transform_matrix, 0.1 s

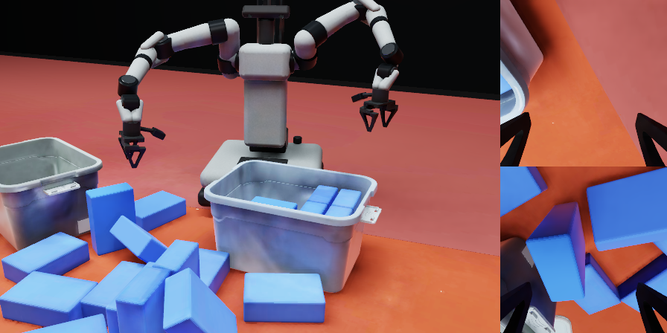R 516 -383 334, 4 -8 -100, 84 54 -1, 89. L 245 429 416, 0 0 -100, -76 64 0, 89. Base. Camera 1972 260 875, -93 -15 -34, -16 99 0
right matrix: -0.543 0.839 0.036 0.516 0.836 0.544 -0.075 -0.383 -0.083 -0.011 -0.997 0.334; gripper: 0.089
left matrix: -0.644 -0.765 0.005 0.245 -0.765 0.644 -0.001 0.429 -0.002 -0.004 -1.000 0.416; gripper: 0.089
base: 0.000 0.000 0.000

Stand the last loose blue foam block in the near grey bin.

right matrix: -0.581 0.812 0.056 0.519 0.809 0.584 -0.074 -0.405 -0.093 0.003 -0.996 0.330; gripper: 0.090
left matrix: -0.645 -0.764 0.004 0.245 -0.764 0.645 -0.003 0.429 -0.001 -0.005 -1.000 0.416
